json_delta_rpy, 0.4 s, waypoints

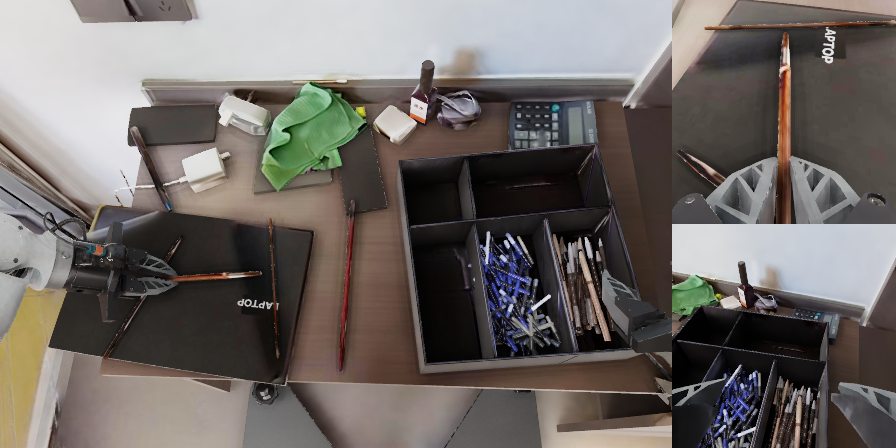R 356 -295 236, 77 24 -59, 29 -96 -1, 79. L 398 333 24, 8 -67 -74, -99 -11 0, 6. Camera 170 -3 843, 37 8 -93, 4 -100 -7

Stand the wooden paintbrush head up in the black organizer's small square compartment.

{"left": {"position": {"x": -0.5, "y": -0.1, "z": 4.3}, "rotation": {"roll": 0.1, "pitch": 0.4, "yaw": -0.7}, "grip": 0.00}}
